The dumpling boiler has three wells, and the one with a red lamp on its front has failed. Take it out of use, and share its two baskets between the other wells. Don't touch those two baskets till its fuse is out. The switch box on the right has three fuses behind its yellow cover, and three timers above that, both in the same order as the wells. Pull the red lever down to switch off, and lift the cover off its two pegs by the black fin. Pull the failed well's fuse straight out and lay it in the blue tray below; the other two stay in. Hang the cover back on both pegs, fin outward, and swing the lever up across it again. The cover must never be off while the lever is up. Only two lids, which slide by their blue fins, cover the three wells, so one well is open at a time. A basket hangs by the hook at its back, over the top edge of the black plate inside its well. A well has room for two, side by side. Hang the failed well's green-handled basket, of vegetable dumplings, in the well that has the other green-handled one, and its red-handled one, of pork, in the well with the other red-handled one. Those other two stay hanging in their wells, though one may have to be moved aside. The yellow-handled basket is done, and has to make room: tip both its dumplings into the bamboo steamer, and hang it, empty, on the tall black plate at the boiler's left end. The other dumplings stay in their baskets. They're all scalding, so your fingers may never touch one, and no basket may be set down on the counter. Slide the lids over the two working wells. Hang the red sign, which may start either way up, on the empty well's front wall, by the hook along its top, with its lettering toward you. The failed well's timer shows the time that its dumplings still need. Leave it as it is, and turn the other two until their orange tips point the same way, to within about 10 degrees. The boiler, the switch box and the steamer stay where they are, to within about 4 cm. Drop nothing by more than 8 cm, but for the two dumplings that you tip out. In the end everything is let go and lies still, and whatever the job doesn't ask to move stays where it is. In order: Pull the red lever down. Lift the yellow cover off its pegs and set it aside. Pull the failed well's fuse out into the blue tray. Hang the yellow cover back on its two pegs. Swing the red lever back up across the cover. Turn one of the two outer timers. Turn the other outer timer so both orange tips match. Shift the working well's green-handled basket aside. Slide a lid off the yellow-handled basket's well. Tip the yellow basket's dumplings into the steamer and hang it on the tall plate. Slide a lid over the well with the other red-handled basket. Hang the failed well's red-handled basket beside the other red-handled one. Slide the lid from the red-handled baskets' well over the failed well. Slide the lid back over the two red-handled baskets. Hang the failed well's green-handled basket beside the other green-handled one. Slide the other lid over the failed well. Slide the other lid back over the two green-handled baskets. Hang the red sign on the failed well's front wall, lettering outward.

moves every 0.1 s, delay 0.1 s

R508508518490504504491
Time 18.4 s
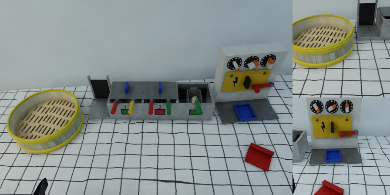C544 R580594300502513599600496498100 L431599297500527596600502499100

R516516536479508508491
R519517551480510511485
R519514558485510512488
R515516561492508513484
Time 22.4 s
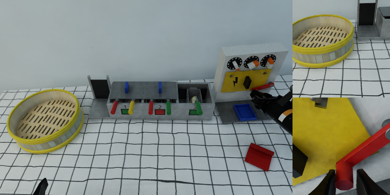C544 R582625380477523594587549509020 L431599296500527596600502499100

R513518500495502486500
R516517500495502486500
R518515499495503486500
R519514499495503486500
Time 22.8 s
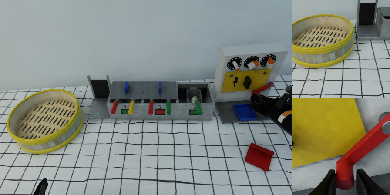C544 R583629380479529593593534510020 L431599296500527596600502499100

R521512500495504486500
R523511500496504486500
R524509500496504486500
R525507500496504486500
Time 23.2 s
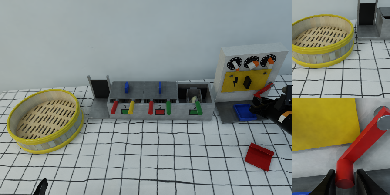C544 R586632380483535592598518511020 L431599296500527596600502499100

R526505500497505487500
R526502500497505488500
R526500501498505489500
R521498501499505493500
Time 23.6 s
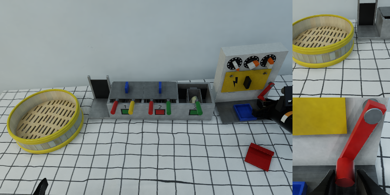C544 R591635380489540591599503511020 L431599296500527596600502499100

R516496501500504497500
R511495501500504500500
R509495501500504500500
R508495501500503500500
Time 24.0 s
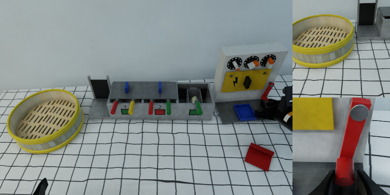C544 R593636380492541591600498509020 L431599296500527596600502499100

R508495501500503501500
R506495501
R504495501
R502495501
